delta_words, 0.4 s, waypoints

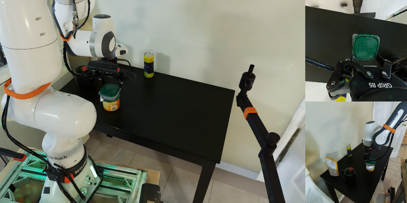R -191 685 887, 0 100 -1, -96 0 27, 88. Camera 792, 1 66 75, 100 -1 0

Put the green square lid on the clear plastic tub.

R up 20 away 5 tipaway 0 open 1
